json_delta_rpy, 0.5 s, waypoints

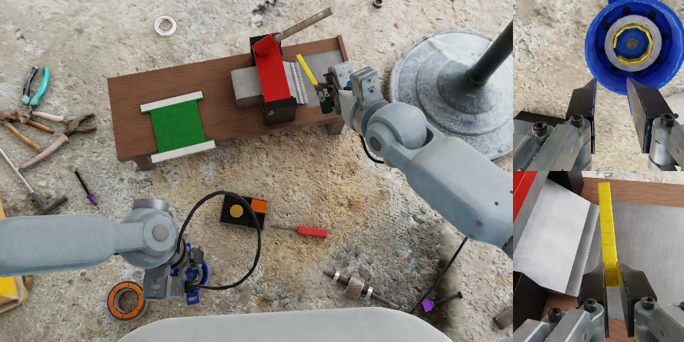R 599 -154 192, 65 31 -70, 38 -92 -5, 10. L 238 134 112, -3 -13 -99, 8 99 -13, 22. Camera 104 7 1197, 29 -2 -96, -5 -100 0

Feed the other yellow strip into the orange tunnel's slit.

{"right": {"position": {"x": -10.0, "y": 0.5, "z": 70.0}, "rotation": {"roll": 6.9, "pitch": 5.0, "yaw": 10.1}, "grip": 0.00}, "left": {"position": {"x": 18.9, "y": -21.0, "z": 25.0}, "rotation": {"roll": -9.7, "pitch": 3.7, "yaw": 9.7}, "grip": 0.20}}
